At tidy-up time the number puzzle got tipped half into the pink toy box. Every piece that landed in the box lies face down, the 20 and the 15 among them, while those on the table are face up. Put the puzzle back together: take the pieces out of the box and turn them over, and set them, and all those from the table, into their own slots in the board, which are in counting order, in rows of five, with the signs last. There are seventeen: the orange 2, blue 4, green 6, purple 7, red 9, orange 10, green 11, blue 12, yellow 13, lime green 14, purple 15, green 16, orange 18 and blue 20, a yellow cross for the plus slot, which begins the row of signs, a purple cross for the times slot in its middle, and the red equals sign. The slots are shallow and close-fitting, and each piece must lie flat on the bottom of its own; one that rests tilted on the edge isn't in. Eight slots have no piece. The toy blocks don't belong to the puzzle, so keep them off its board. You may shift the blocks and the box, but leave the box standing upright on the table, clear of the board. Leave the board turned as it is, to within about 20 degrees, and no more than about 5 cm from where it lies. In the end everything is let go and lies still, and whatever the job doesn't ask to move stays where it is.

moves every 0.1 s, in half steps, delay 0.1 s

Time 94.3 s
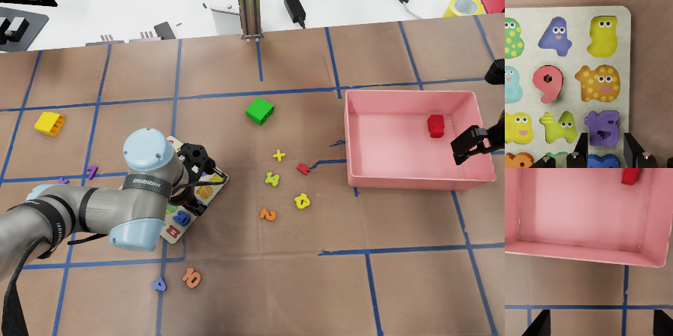C566 R593645313500600499600500504087 L446700310500600499580500440035

L520450346500472500519
L524464318500468500507
L526476302500464500500
L524492314500466500500
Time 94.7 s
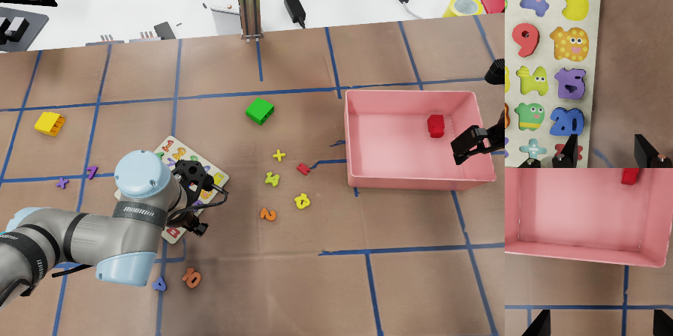C566 R593645313500600500600500504087 L448694297500600500584500446053

L520504330500470500500
L515516372500476500500
L511522408500484500500
L507520444500490500500
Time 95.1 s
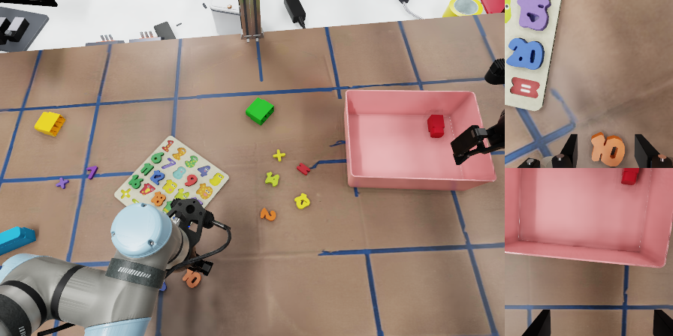C566 R593645313500600500600500504087 L451693274500600499591500459054

L502514468
L500508484
L500504492
hold
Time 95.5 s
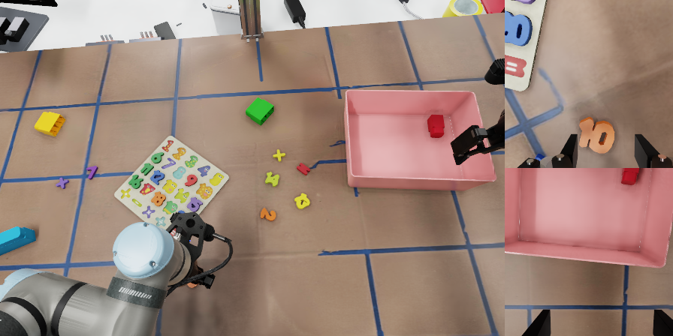C566 R593645313500600500600500504087 L452695269500600499592500462054

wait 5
L494516502
L488534504
L484548504
L484556502
